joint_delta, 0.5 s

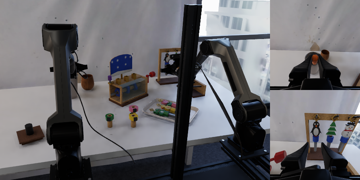R joints -2 135 -79 3 -46 -2, 622 -249 127, 99 4 -10, 4 -100 1, 39. L joints -3 109 -55 -1 -38 -3, 528 306 193, 98 3 -21, 3 -100 0, 18. Camera -578 232 528, 90 -20 -40, -22 -98 0

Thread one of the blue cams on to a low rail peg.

R500500500500500500501 L505411491498586504482
